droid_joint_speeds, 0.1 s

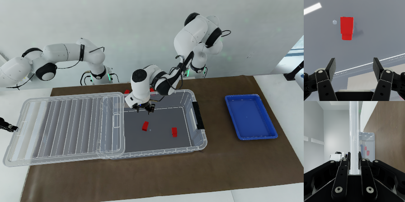R joints -51 61 -14 -53 84 52 -29, 550 -768 183, 34 94 0, -1 0 -100, 18. L joints -30 26 -24 -88 12 111 -35, 476 -70 124, 0 1 -100, -31 -95 -1, 67. Camera 978 -64 1036, -53 5 -84, 9 100 0

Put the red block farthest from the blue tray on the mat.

[0.00, 0.00, 0.00, 0.00, 0.00, 0.00, 0.00, 0.99, 0.02, -0.03, -0.01, -0.02, 0.00, 0.01, 0.00, 0.23]
